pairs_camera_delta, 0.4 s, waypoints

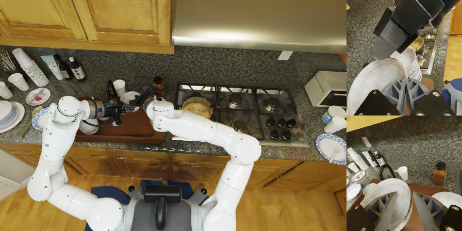R -161 -95 939, -43 -34 84, 90 -12 41, 25. L -194 -34 936, 68 -6 73, 34 91 -24, 2. Camera 1113, 2 -56 -83

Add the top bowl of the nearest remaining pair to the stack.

R: position x=-6 y=+3 z=+29 rotation rx=-0.1 ry=-0.1 rz=-0.3 grip=+1 | L: position x=+0 y=+0 z=+0 grip=-2
